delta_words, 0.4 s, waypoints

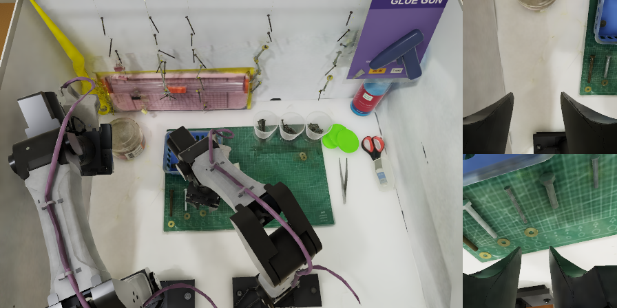R -59 874 235, 3 100 3, 97 -2 -26, 30. L -281 712 282, -1 89 46, 100 -1 4, 51. Camera 920, 1 92 40, 100 -1 0

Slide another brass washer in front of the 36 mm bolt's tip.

R right 144 up 18 away 88 tipaway 14 ccw 20 tipright 1 open 1 L right 0 tipaway 0 open 1
